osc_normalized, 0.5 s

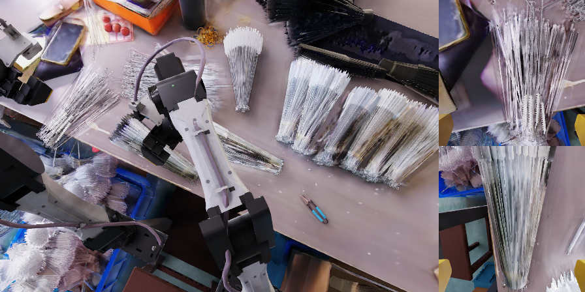R 253 178 122, -29 28 -92, 94 -8 -32, 93. L 244 522 166, 32 -7 -94, -20 -98 1, 93. Camera 150 -2 784, 21 8 -97, 42 -91 1

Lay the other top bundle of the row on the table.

[0.026, -0.089, 0.284, -0.020, -0.190, -0.008, -1.00, 0.000, 0.000, 0.000, 0.000, 0.000, 0.000, -1.00]
